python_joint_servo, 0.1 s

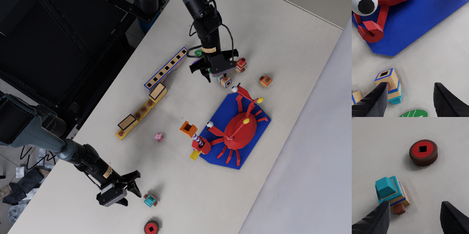R joints 2 103 -28 18 -30 12, 376 -351 71, 75 -19 -63, -43 -87 -24, 51. L joints -21 98 -67 -4 37 24, 391 160 124, 41 -16 -90, -62 -78 -14, 51. Camera 453 -195 964, -12 18 -98, 84 55 0
right.servo_j([0.029, 1.797, -0.492, 0.319, -0.531, 0.210])
right.gripper.move(0.051)
left.servo_j([-0.369, 1.702, -1.176, -0.069, 0.645, 0.415])
left.gripper.move(0.051)

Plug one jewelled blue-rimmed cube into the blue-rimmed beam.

right.servo_j([0.019, 1.889, -0.433, 0.184, -0.753, 0.128])
right.gripper.move(0.052)
left.servo_j([-0.287, 1.723, -1.132, -0.136, 0.600, 0.335])
left.gripper.move(0.052)
